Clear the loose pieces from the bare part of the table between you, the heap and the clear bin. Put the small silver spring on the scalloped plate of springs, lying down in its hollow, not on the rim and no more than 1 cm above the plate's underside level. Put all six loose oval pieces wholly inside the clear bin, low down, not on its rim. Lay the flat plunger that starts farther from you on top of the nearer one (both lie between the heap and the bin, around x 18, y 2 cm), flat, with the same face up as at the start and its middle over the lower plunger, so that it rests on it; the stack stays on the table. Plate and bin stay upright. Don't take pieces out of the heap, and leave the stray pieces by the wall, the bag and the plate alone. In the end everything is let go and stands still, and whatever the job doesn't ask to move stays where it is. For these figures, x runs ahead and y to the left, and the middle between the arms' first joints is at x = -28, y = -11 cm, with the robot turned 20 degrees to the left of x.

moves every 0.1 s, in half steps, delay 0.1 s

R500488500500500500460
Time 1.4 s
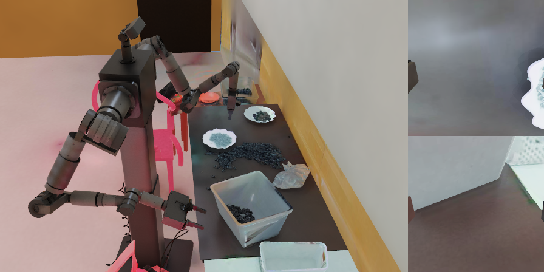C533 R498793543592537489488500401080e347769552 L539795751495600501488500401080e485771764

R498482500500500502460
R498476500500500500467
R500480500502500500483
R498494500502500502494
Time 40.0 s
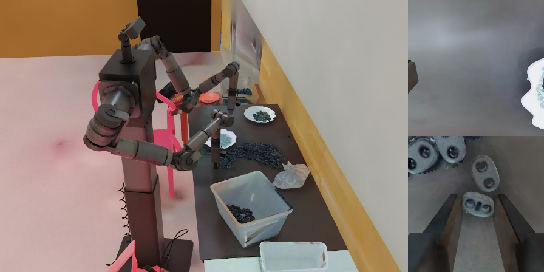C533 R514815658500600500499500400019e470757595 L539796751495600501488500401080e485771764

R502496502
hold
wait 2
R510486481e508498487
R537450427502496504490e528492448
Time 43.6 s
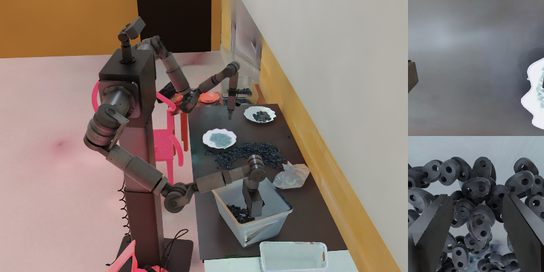C533 R548810559501600500513499401030e473757543 L539796751495600501488500401080e485771764

hold
hold
hold
hold
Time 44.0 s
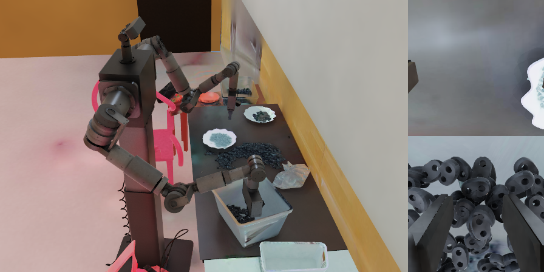C533 R548810559501600499513499401030e474756543 L539796751495600501488500401080e485771764

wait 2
R502472514504492498500e506492499
R502400548509474493500e522474497
R492322580512452486500e540450495
R467282589508436483500e550432494
R438290572500432482500e550426494
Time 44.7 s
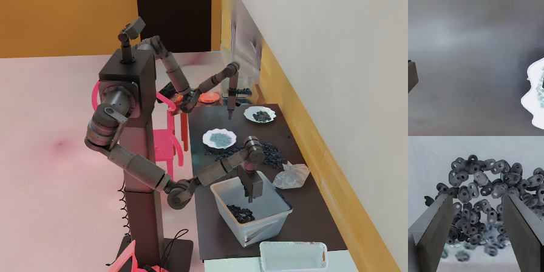C533 R543778574506599509545505411030e479749543 L539796751495600501488500401080e485771764

R431332545494438483500e540434495
R454402520493462489500e526456497
R485462506495486495500e512480499
R498492500
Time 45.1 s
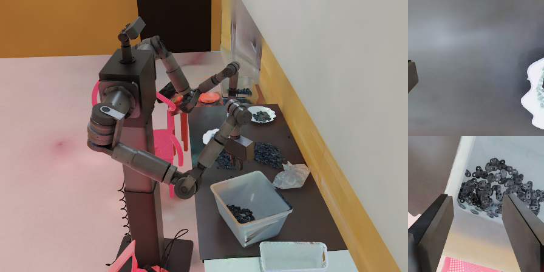C533 R532755580511599507570497428030e485740542 L539796751495600501488500401080e485771764

hold
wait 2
R503514524500502502500e502504514
R511558585501504508500e502518550
R507612658502508514500e500532595
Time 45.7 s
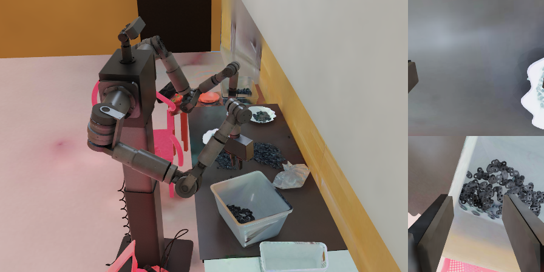C533 R534760588510599507568499427030e485741549 L539796751495600501488500401080e485771764

R488654715498510518500e492542632
R458680745494510517500e481542656
R433678738491512511500e467536655
R421656705491510505500e459528640
